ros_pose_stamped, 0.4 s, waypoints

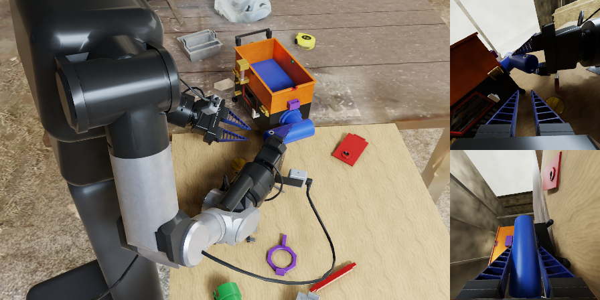R 417 -67 95, 89 45 5, 0 11 -99, 48. L 329 0 76, 76 -59 -28, -65 -66 -38, 28. Camera -108 -718 895, 32 61 -73, 89 -46 0
right_pose: {position: {x: 0.4166, y: -0.0667, z: 0.0950}, orientation: {x: -0.568, y: 0.390, z: -0.347, w: 0.636}}
right_gripper: {position: 0.0479}
left_pose: {position: {x: 0.3294, y: 0.0003, z: 0.0761}, orientation: {x: 0.690, y: -0.407, z: 0.594, w: 0.076}}
left_gripper: {position: 0.0282}

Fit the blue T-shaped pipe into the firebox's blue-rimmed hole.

right_pose: {position: {x: 0.4183, y: -0.0640, z: 0.0949}, orientation: {x: -0.567, y: 0.389, z: -0.347, w: 0.637}}
right_gripper: {position: 0.0023}
left_pose: {position: {x: 0.3293, y: 0.0004, z: 0.0758}, orientation: {x: 0.690, y: -0.407, z: 0.594, w: 0.076}}
left_gripper: {position: 0.0279}
